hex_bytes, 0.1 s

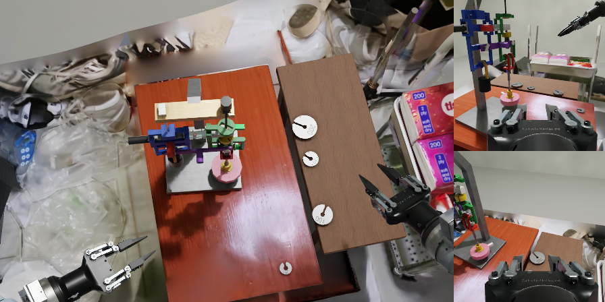R 269 1098 299, -44 55 71, 86 1 52, 40. L -156 1188 177, 82 26 51, 53 0 -85, 32. Camera 1352, 0 95 30, 100 0 0

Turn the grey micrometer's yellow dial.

85F78C86B8A784B7BA9D3800800800800800800B1F
